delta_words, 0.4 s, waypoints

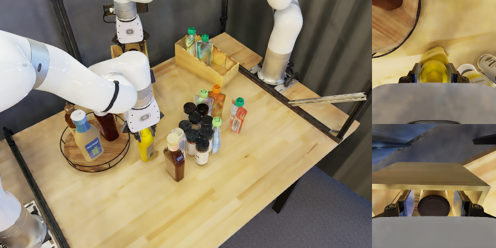R -220 774 1013, 0 100 0, 98 0 20, 56. L -132 767 578, -1 100 1, 87 0 49, 40. Camera 890, 0 78 63, 100 0 0

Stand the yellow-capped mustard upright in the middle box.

R right 1 up 36 near 1 tipaway 0 open 1 L up 23 tipaway 0 close 15
